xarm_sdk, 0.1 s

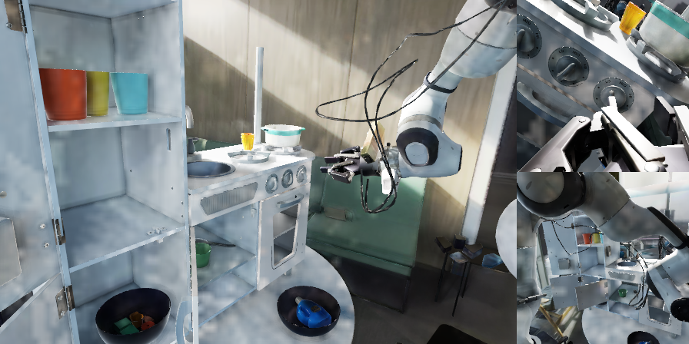R 597 -296 448, 95 21 -21, 29 -81 51, 41. Camera 46 472 672, 72 -64 -27, -66 -75 4
arm.set_servo_cartesian([597.3, -296.1, 447.5, 112.2, -56.5, 83.8])
arm.set_gripper_position(395)

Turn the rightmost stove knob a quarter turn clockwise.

arm.set_servo_cartesian([586.2, -290.6, 410.9, 93.4, -50.7, 95.1])
arm.set_gripper_position(393)
